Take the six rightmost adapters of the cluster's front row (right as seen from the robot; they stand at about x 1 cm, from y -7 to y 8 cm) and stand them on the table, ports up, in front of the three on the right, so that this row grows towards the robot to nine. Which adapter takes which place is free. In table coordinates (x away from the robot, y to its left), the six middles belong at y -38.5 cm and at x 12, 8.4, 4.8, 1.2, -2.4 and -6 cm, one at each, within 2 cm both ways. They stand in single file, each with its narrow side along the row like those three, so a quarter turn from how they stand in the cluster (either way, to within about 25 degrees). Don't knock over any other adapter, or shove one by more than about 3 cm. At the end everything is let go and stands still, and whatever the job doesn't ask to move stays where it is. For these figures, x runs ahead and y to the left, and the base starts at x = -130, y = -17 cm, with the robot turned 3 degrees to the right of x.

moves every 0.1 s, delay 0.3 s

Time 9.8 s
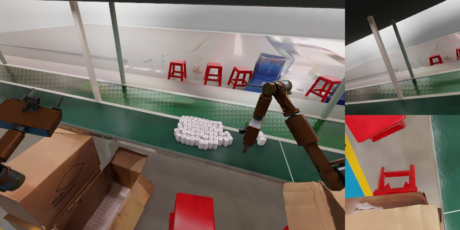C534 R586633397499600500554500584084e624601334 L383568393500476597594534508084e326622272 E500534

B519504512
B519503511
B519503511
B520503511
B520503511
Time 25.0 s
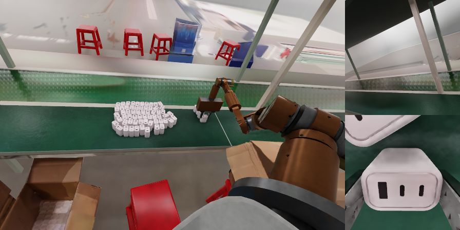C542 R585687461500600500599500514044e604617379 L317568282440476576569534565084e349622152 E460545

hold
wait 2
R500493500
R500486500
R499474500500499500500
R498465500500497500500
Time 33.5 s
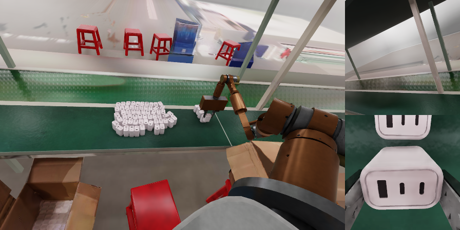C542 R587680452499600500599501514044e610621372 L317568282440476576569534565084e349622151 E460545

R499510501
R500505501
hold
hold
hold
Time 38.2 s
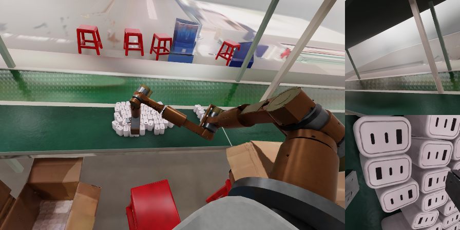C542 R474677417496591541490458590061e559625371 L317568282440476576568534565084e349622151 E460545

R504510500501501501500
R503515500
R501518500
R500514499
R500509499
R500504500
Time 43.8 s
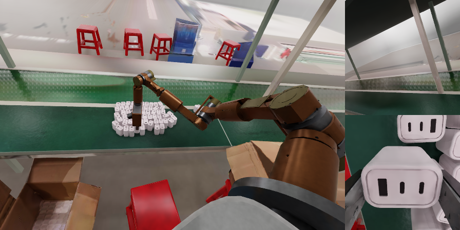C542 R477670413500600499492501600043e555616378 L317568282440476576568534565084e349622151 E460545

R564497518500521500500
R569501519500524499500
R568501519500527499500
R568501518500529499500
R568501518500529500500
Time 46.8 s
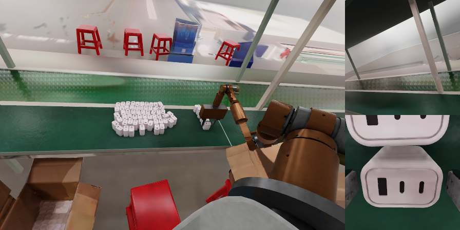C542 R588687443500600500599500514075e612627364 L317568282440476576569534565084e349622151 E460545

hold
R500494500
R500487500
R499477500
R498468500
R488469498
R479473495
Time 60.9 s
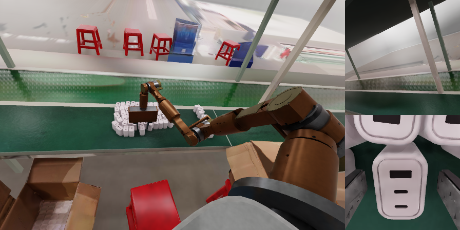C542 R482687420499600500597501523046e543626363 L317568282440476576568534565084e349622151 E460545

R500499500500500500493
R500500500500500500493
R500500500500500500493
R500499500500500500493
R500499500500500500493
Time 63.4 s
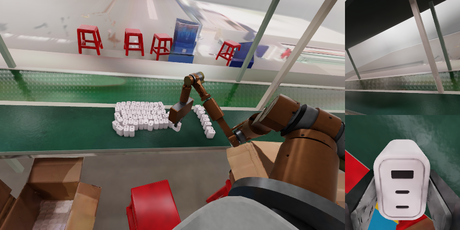C542 R540666416499600500552501586028e600626367 L318568282440476576569534565084e349622151 E460545

R573501497500473499500
R567505497500478499500
R561509498500483499500
R546516499500487500500
R534522500500491500500
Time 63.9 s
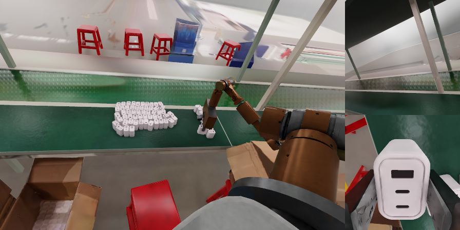C542 R577667414500600500502500600028e634617359 L318568282440476576569534565084e349622152 E460545

R518529502500495500500
R507534503
R501529502
R500523502
R499516502
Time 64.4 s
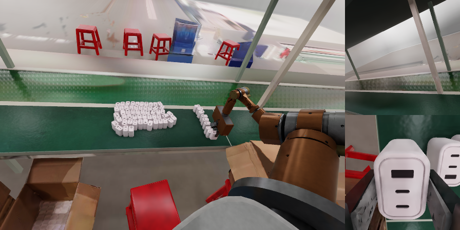C542 R592680415500600500486500599028e645614349 L318568282440476576569534565084e349622151 E460545

R499511501
R499505501
hold
hold
hold
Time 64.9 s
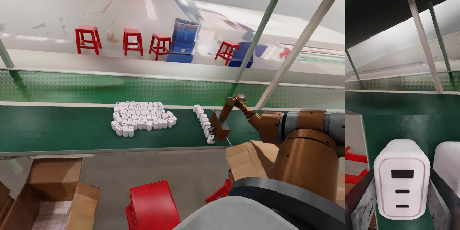C542 R592687415500600500486500599028e643617348 L318568282440476576569534565084e349622151 E460545

R500500501500499500514
R500500501500499500507
hold
hold
hold
hold
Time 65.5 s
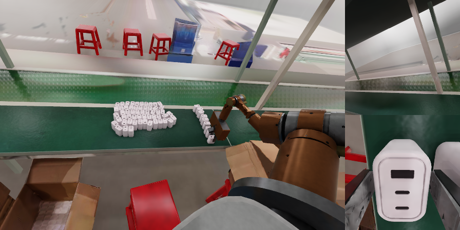C542 R592687415499600500486500599036e643617348 L317568282440476576569534565084e349622151 E460545

R500493500
R500486500
R500472500
R500461500
R500453501
R500449501
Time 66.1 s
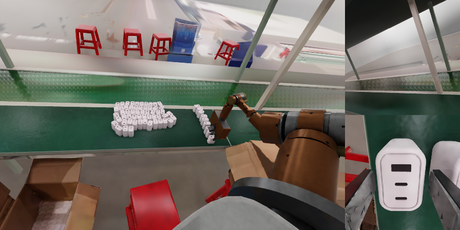C542 R592681415499600500486500599036e643615350 L317568282440476576569534565084e349622151 E460545

R500456501
R500465501
R500478500
R500487501
R500494500
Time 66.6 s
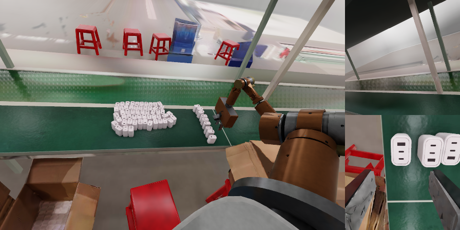C542 R592658415499600500486500599036e645610354 L317568282440476576569534565084e349622151 E460545

R500498500
hold
hold
hold
hold
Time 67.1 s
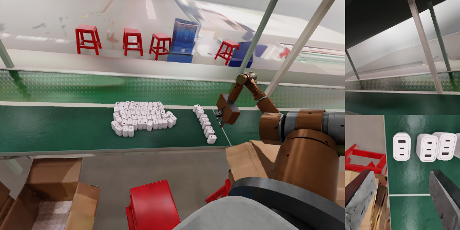C542 R592655416499600500486500599036e645609356 L317568282440476576569534565084e349622151 E460545

hold
hold
hold
hold
hold
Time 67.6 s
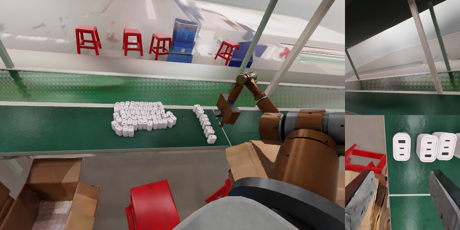C542 R592655416499600500486500599036e645609356 L317568282440476576569534565084e349622151 E460545

hold
hold
hold
hold
hold
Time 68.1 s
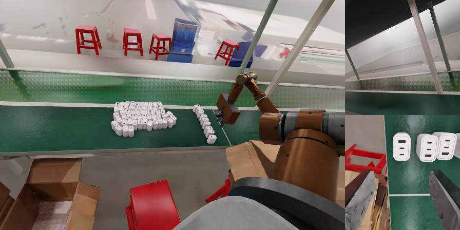C542 R592655416499600500486500599036e645609356 L317568282440476576569534565084e349622151 E460545

done
